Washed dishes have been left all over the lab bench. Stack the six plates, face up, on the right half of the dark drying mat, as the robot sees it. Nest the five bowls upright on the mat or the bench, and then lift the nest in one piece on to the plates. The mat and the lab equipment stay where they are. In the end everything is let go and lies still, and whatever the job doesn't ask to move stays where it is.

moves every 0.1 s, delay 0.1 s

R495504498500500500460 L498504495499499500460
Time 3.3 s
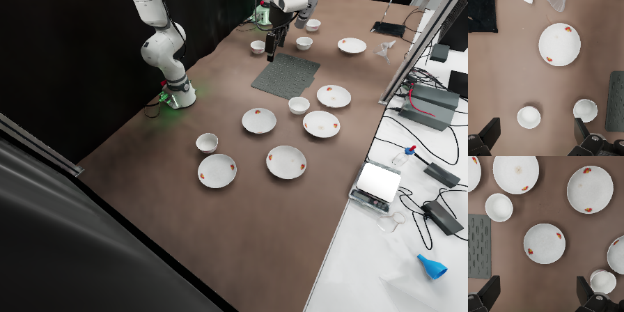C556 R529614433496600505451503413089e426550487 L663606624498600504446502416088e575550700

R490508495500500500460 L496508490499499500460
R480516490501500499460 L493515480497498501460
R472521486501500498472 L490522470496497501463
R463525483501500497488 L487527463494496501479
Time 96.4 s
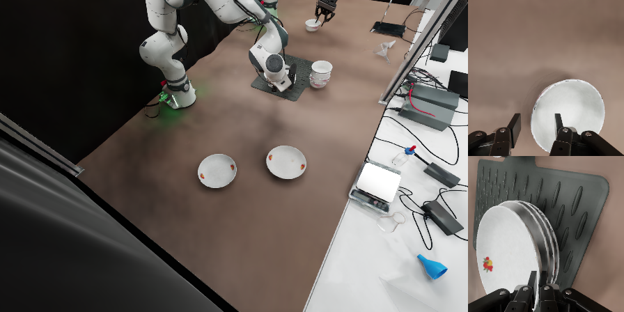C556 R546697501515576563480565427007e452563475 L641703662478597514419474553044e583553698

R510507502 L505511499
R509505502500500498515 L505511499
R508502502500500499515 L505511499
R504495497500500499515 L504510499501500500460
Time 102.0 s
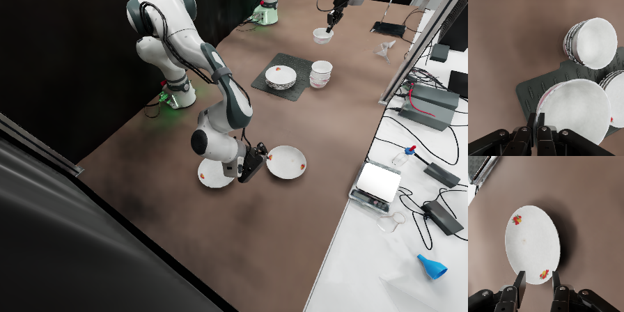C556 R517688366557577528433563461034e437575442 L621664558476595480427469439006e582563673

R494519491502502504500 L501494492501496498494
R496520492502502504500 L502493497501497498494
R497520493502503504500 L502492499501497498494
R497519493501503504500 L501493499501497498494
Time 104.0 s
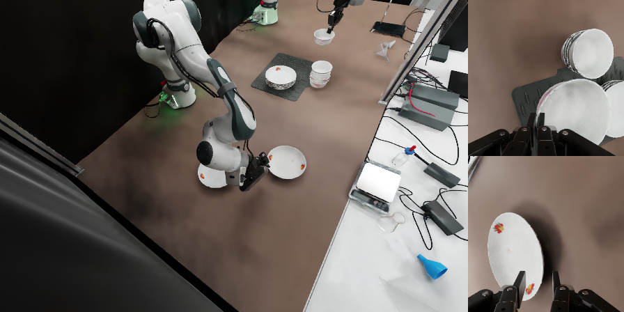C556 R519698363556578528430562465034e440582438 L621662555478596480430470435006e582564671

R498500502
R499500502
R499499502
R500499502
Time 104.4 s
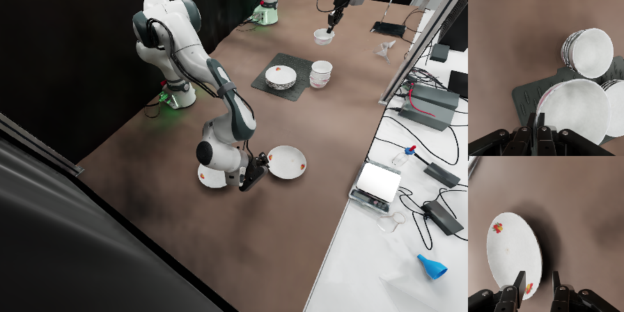C556 R518698363555579528430562465034e440582438 L621662555478596480430470435006e582564672

R500499502
R500499502
R500499502
R500499502
R500499502
R500499502
R500499501
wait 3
R505507503 L499500493500499500494
R510515506 L497500486500497500494
R516523508 L494501473499493500494
R519530509 L491501460499490500494
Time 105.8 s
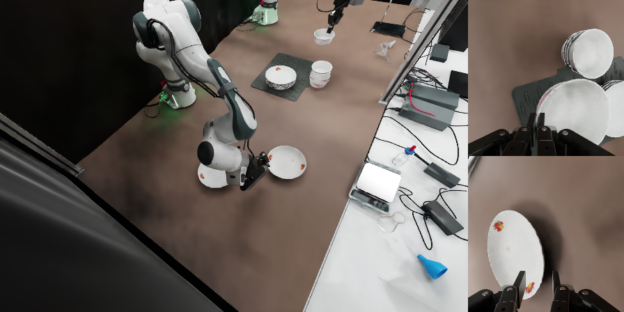C556 R519699365555578529430562465034e440582438 L621662555478595480431470434006e582564671

R518531505 L490504448499488499494
R517528502 L490508438498486499494
R515523499497502501500 L493511438498487499494
R514517497497502500500 L495516436497486499494
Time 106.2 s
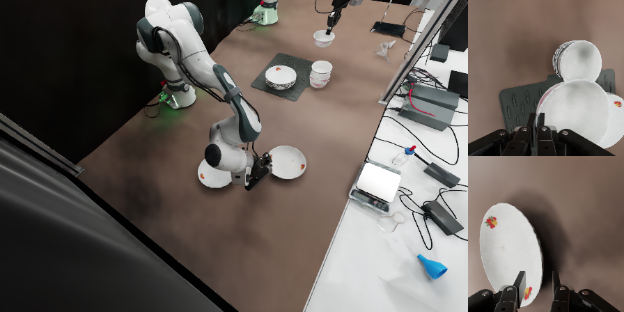C556 R523706369554578531430562465034e442585436 L617660546480595478438470427006e581567667

R513513496497502500500 L497519437497486499494
R512511495498502499500 L499519443497487499494
R510509494498502499500 L500525450497490499494
R509509493498502499500 L501530455497492498494
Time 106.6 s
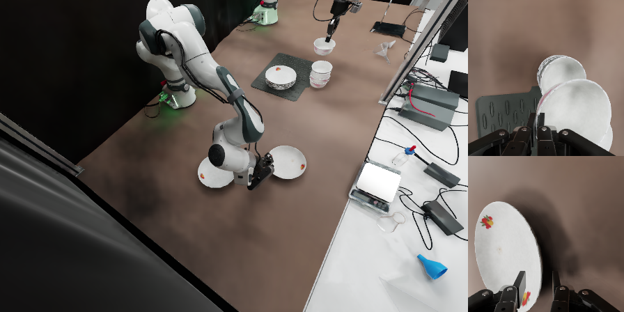C556 R524708370553579530430561464034e443586436 L614663533483595475448469420006e581574660

R508508493498502499500 L503531466498494498494
R508508494498502499500 L504530474498496498494
R508507494498502499500 L504521480498497498494
R508507494498502499500 L504513484498498498494
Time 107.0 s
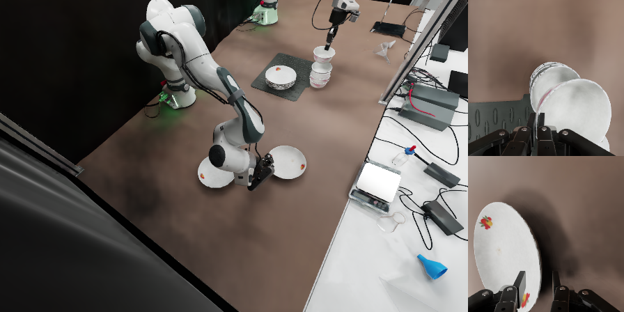C556 R525709369553579530430561464034e443587436 L613670527484595474452469418006e582580655

R508506495498502499466 L503507485498498498494
R506505496498502499466 L503505486498498498494
R503503497499501500466 L502505486498498498494
R500500498499500500482 L502506487498499498494
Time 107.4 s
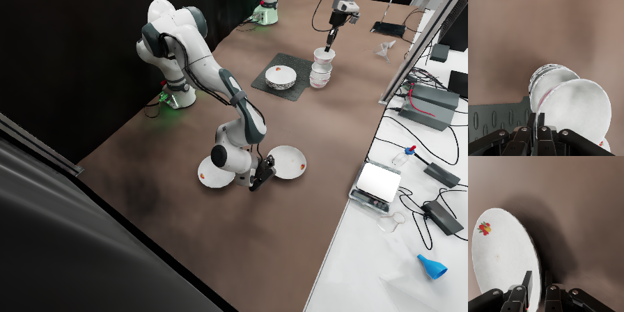C556 R527710368555579528429561465013e444588436 L614671526484595473452469418006e582582654

R497499499499499500493 L501507488
R497500500500499500493 L501506491
R497500501500499500493 L501504494
R497500501 L502501498
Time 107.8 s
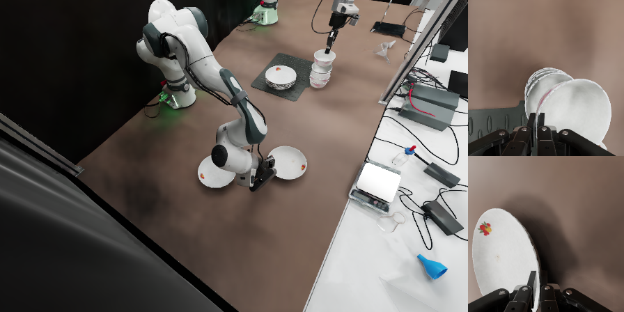C556 R527710368555579527429561464008e445588436 L614673524486595472452468418006e582583652

R497500501 L502499500
R497500502 L501497502
R497500502 L500498502
R498501502 L499499503
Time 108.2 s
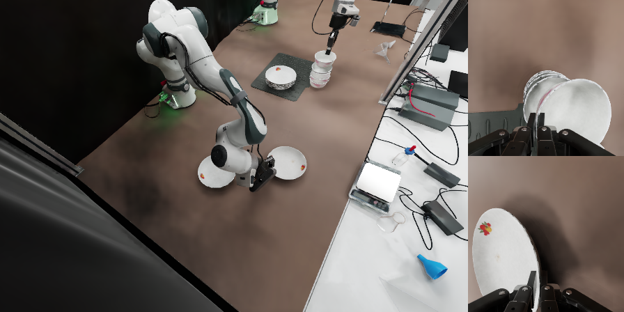C556 R527710367555579527430561464008e445588436 L614673523486595471452468418006e582585652

R498500502 L499499503
R499491502 L499499503
R499481502 L499499503
R499467506 L499499503
R500454509500499500493 L499499503
R501452512 L499499503
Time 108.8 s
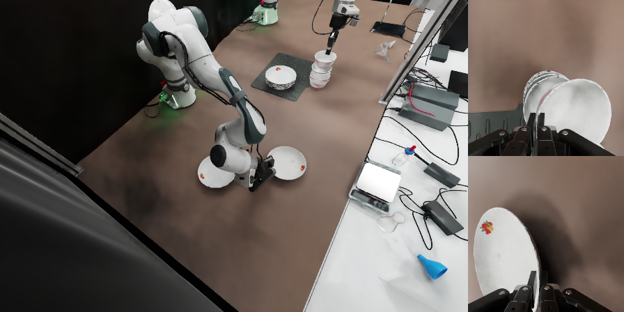C556 R527708367555579528430561464007e445587436 L614673523486595471452468418006e582585652

R502447521501497501493 L499499503
R502446528502495502493 L499499503
R502446534502494502493 L499499503
R500456529502495502493 L499499503
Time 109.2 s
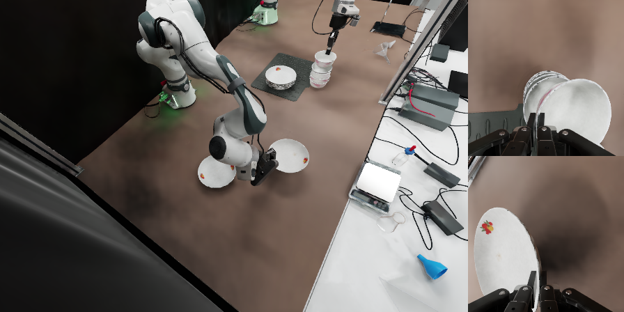C556 R528697370555578530432562461007e443581440 L614673523486595471452468418006e582585652

R500461534501495502493 L499499503
R500466541501494502493 L499499503
R501467548501493502493 L499499503
R501472541501494502493 L499499502
